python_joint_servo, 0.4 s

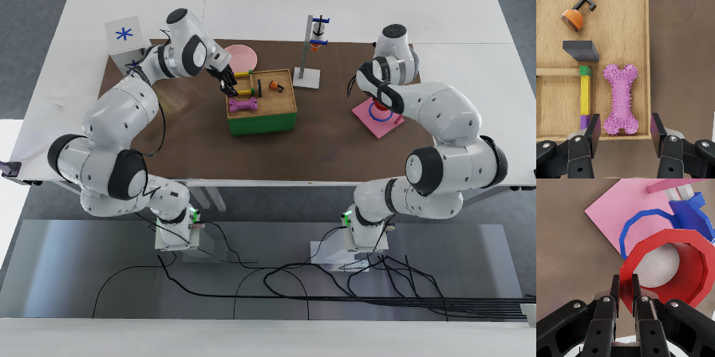R joints 7 -23 -5 -139 -14 117 12, 432 -429 198, 2 -19 -98, -2 -98 19, 14. L joints -19 -23 -8 -131 -26 116 69, 405 146 278, 1 -37 -93, -99 -12 4, 52. Camera -310 20 1193, 36 -1 -93, 1 -100 1
right.servo_j([0.129, -0.398, -0.083, -2.420, -0.250, 2.041, 0.211])
right.gripper.move(0.014)
left.servo_j([-0.340, -0.405, -0.137, -2.279, -0.453, 2.019, 1.210])
left.gripper.move(0.052)

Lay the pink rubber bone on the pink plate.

right.servo_j([0.103, -0.349, -0.082, -2.466, -0.280, 2.143, 0.228])
right.gripper.move(0.000)
left.servo_j([-0.338, -0.401, -0.171, -2.358, -0.437, 2.123, 1.211])
